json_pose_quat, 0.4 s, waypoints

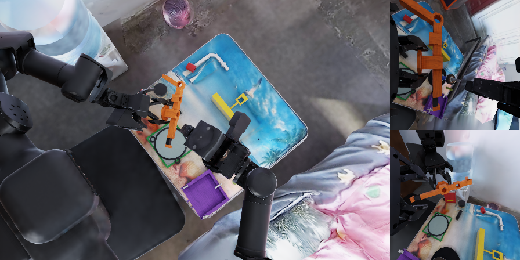R 379 -42 344, -18 69 -71, 21 -68 -71, 50. L 365 68 268, 56 -58 -59, -76 -65 -7, 50. Camera 313 -153 1497, 7 9 -99, 78 -62 0
{"right": {"position": [0.379, -0.042, 0.344], "rotation": [0.381, -0.914, -0.131, 0.044], "gripper": 0.050}, "left": {"position": [0.365, 0.068, 0.268], "rotation": [0.161, 0.804, -0.385, 0.423], "gripper": 0.050}}

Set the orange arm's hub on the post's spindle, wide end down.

{"right": {"position": [0.375, -0.031, 0.350], "rotation": [0.412, -0.894, -0.167, 0.049]}, "left": {"position": [0.351, 0.062, 0.290], "rotation": [0.175, 0.770, -0.423, 0.445], "gripper": 0.007}}
